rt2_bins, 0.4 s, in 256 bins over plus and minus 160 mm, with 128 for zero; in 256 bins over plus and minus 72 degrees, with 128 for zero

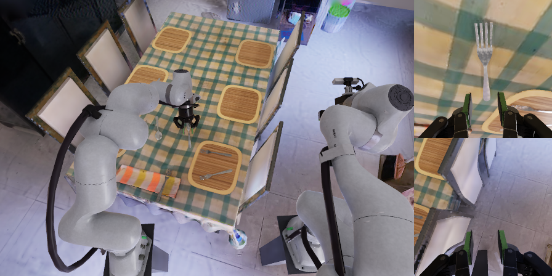R 355 -438 391, 48 1 -88, 0 -100 -1, 39. L 540 121 50, -35 -1 -94, 4 -100 0, 40. Camera -157 43 1134, 51 -2 -86, -5 -100 -1

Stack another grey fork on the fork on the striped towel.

0 128 128 128 128 128 128 140 128 128 128 128 128 128 139
